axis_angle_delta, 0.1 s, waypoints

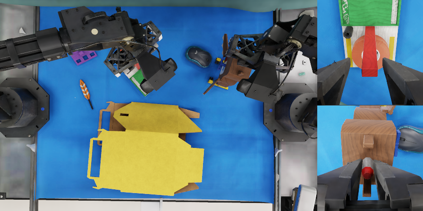R 139 -242 179, 0 0 -100, 26 96 0, 11. L 150 59 157, 1 -2 -100, -67 74 -2, 37. Camera 3 -3 722, 2 0 -100, 2 -100 0

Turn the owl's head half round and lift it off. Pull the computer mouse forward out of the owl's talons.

right rotation: -0.61 -0.33 -0.72 0.5; gripper: 0.0
left position: 0.0 0.5 -0.6; rotation: 0.99 -0.08 -0.15 1.0; gripper: 3.6
